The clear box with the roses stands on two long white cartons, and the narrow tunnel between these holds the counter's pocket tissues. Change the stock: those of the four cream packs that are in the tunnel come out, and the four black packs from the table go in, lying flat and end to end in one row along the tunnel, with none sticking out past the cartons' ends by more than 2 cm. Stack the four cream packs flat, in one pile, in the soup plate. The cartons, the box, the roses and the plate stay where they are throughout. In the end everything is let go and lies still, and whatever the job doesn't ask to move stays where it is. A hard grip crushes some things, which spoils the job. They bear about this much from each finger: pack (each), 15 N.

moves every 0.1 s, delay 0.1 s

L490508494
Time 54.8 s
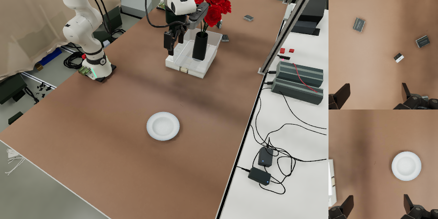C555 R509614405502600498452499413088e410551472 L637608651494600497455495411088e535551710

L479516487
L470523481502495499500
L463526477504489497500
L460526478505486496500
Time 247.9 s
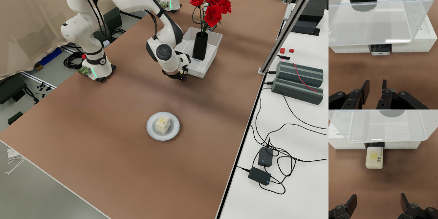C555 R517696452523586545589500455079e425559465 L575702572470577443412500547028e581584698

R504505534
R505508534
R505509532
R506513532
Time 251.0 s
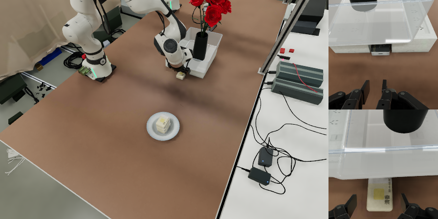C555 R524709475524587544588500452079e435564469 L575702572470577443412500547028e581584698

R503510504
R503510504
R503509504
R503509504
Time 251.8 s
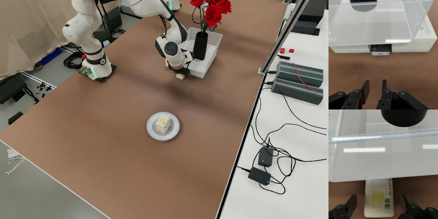C555 R525714476524587544587501451079e438567469 L575702572470577443412500547028e581584698

R501500502
R501500502
hold
R500500500500499499467
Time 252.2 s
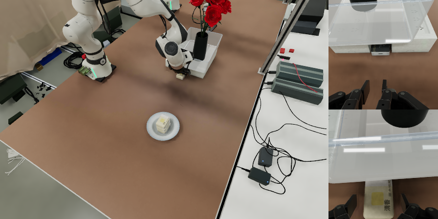C555 R526714477524587544587500452079e438567469 L575702572470577443412500547028e581584698

R500500499500499500467
R499500498500500500471
R499500499500500500480
R499500499500500500489
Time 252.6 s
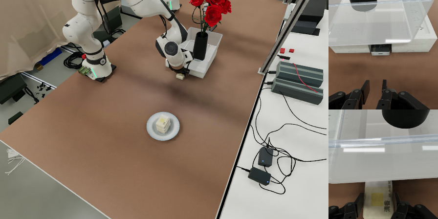C555 R526714477524587544588500452048e438567469 L575702572470577443412500547028e581584698

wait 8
R497492497
R495485493
R492473488
R489462484
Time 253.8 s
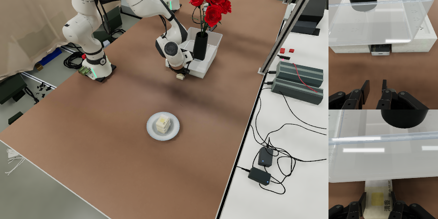C555 R526713475525587543588499452047e437566469 L575702572470577443412500547028e581584698

R488466488
R487473493
R487483499501500503500
R487489502501500503500
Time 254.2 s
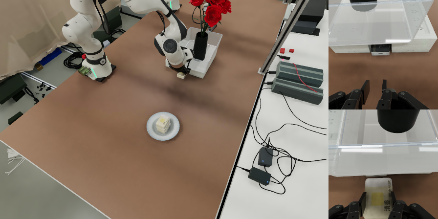C555 R526706472526586543588497452047e434563469 L575702572470577443412500547028e581584698

R488492503501500503500
R490492502501500503500
R492492501
R495493500
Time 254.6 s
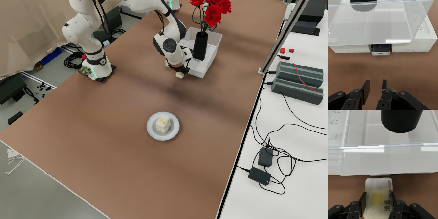C555 R524705472524587544588499453047e432562469 L575702572470577443412500547028e581584698

R497495501
R499499501
hold
R501502501
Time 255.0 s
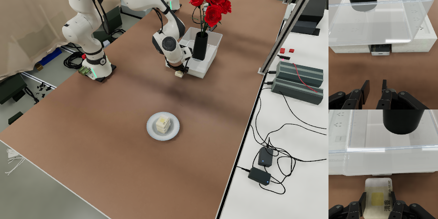C555 R523703472524587544588500452047e431561470 L575702572470577443412500547028e581584698

R502502500
R502502499
R502502499
R502502499
R502502499
R502502499
R502502499
R502502499
R502502499
R502502499
R502501499
R503501499
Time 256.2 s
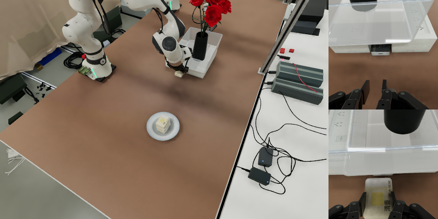C555 R522704473523587544588500452047e431561470 L575702572470577443412500547028e581584698

R503500499
R503500499
R502500499
R498491489
R493482479
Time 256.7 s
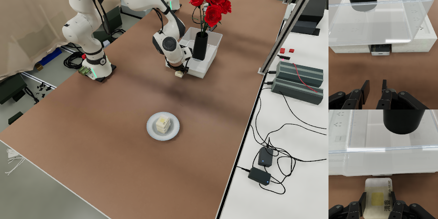C555 R523704472524587544588500452047e431561470 L575702572470577443412500547028e581584698

R488477468
R484472462
R481471460
R480473460
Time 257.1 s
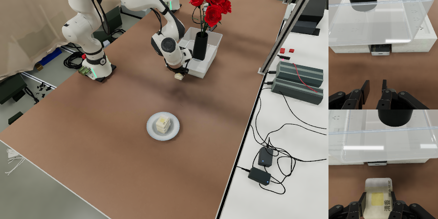C555 R521700460524588542587499452047e428560468 L575702572470577443412500547028e581584698

R480476461
R481479462
R486483475502498500500
R486484475502498500500
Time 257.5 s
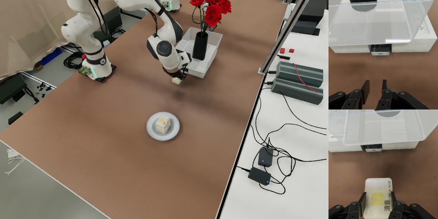C555 R516695445524588542587500450047e424559465 L575702572470577443412500547028e581584698

R486485473502497499500
R484484466502497499500
R487485474502497499500
R487485472503497499500
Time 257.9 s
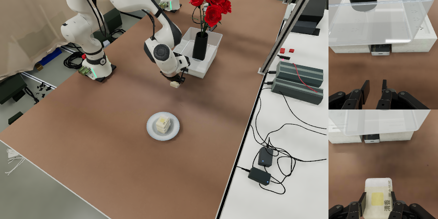C555 R513692435524588542587500451047e423558463 L575702572470577443412500547028e581584698

R487485471503497499500
R486485465502497499500
R489489474502498499500
R489490472502498499500
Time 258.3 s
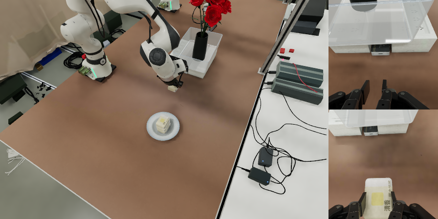C555 R509689424524588541587499450047e422559460 L575702572470577443412500547028e581584698

R489491470503497499500
R488490464503497500500
R491491472503497499500
R491491470502497499500
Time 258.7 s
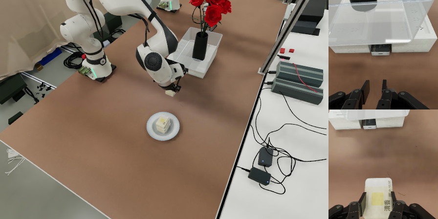C555 R506687415524588542587500450047e421559458 L575702572470577443412500547028e581584698

R491491469502497499500
R490490464502497499500
R492491473503497499500
R491491470503497499500
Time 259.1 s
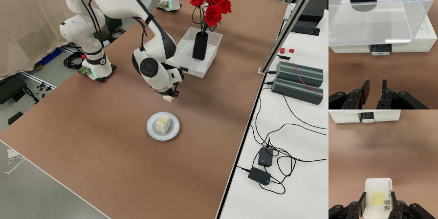C555 R503684403524588541587500451047e421561453 L575702572470577443412500547028e581584698

R491491468503497499500
R490490463503497499500
R493492472503497499500
R492493469502497499500
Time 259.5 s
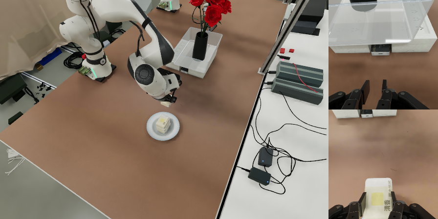C555 R499682393524588542587500451047e421564449 L575702572470577443412500547028e581584698

R492494467502497499500
R492494467502497499500
R491496464503497499500
R491499465503497499500
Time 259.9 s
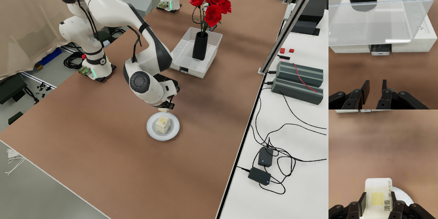C555 R496682382524588542587500451047e422567444 L575702572470577443412500547028e581584698

R494500473503497499500
R496505478503496499500
R498508483502496499500
R499508487502496499500
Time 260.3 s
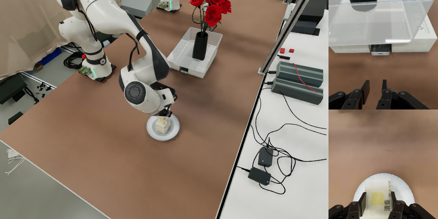C555 R494683375523588542587501451047e423571440 L575702572470577443412500547028e581584698

R500509492502497498500
R500508496503497498500
R500507498503497498500
R501504499502498498500
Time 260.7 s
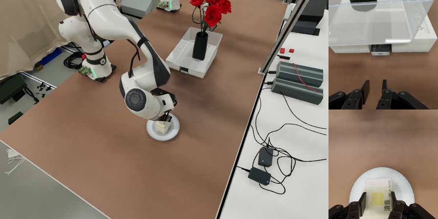C555 R493688372522588542588501452047e424574437 L575702572470577443412500547028e581584698

R501503501502498498500
R502503501502498498500
R502502501502498497500
R502503501502498497500
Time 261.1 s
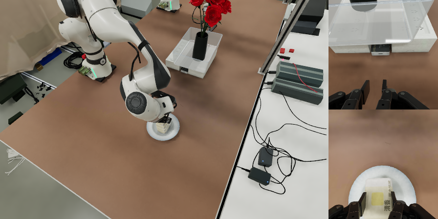C555 R493690372522588543588502452047e425575436 L575702572470577443412500547028e581584698

R503503501501498497500
R503502501501498497500
R504500501501499497500
R504499500501499497500
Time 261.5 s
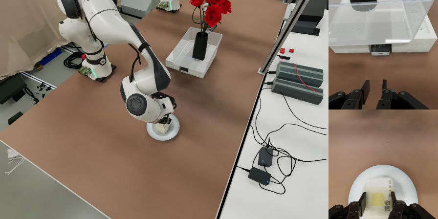C555 R493691372521588543588502452047e425576436 L575702572470577443412500547028e581584698

R504499500501499497500
R504499500501499497500
R504499500501499497500
R504499501501499497500
R504499501
R504499502
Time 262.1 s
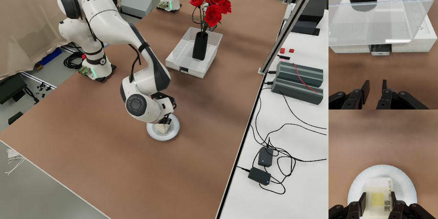C555 R493691372522587544588501453047e425576436 L575702572470577443412500547028e581584698

R503499502
R502499502
R501499502
hold
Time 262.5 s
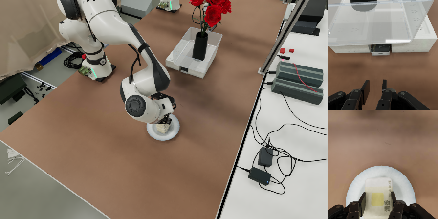C555 R494691372523587544588500453047e425576435 L575702572470577443412500547028e581584698

hold
hold
R499499500500500500521
R499499500500500500521
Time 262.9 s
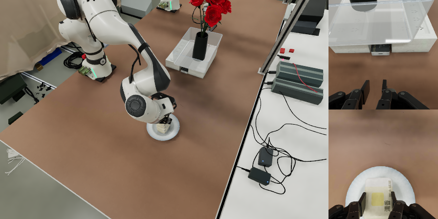C555 R494691372523587544588500453054e425576435 L575702572470577443412499547028e581584698

R499499500500500500518
R499499500500500500509
hold
hold
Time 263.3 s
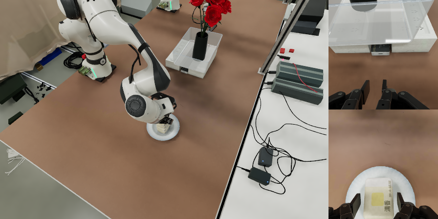C555 R494690372523587544589500453068e425576436 L575702572470577443412499547028e581584698

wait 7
R499485499
R498471497
R495451492
R491437488
R487430483
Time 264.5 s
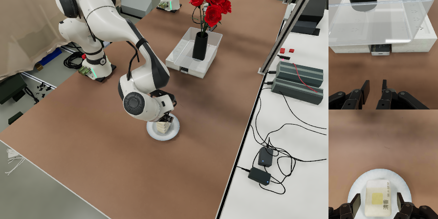C555 R494680371525586545589498455068e423574436 L575702572470577443412499547028e581584698

R485429480499502503500
R487452485499502504500
R491476490499502505500
R494496496500501505500
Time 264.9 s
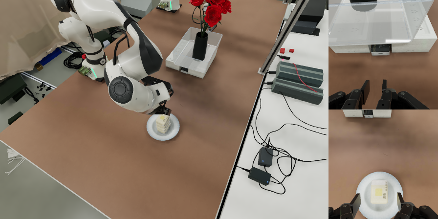C555 R491661366527585545589496454068e419571438 L575702572470577443412499547028e581584698

R496506499500501505500
R497507498500501505500
R497507497499502505500
R499505497499501504500
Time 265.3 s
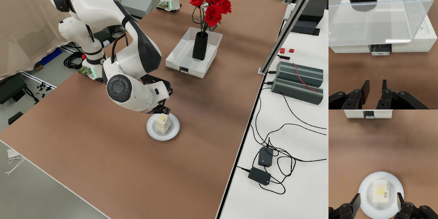C555 R490662366525586545589498454068e419571437 L575702572470577443412499547028e581584698

R501503498499501503500
R502501498
R502500499
hold
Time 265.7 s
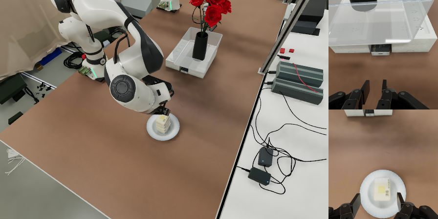C555 R490662366523587544588501453068e420571437 L575702572470577443412499547028e581584698

hold
hold
hold
L500500500500500500540
L500500500500500500540
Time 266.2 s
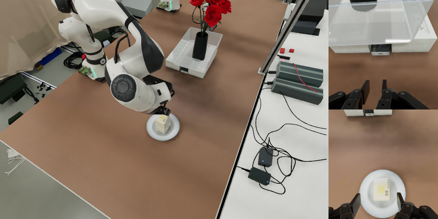C555 R491662366523587544588501453068e420571437 L575702572470577443412499547034e581584698

L500500500500500500540
L500500500500500500540
L500500500500500500540
L500500500500500500532
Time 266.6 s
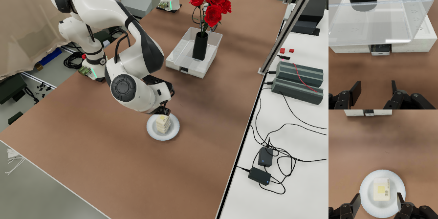C555 R491662366523587544588501453068e420571437 L575702572470577443412499547065e581584698

L500500500500500500523
L500500500500500500514
L500500500500500500505
hold
